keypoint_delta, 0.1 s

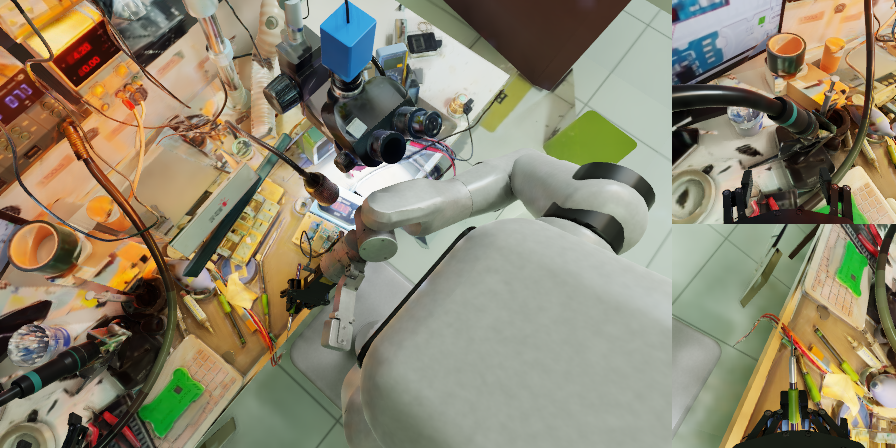R -81 764 42, -56 71 -42, -82 -52 23, 10. L -416 614 -153, -37 60 71, 88 -2 48, 70. Camera 824, 0 96 26, 100 0 0

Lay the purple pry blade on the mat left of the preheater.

R485514514480501528499508517
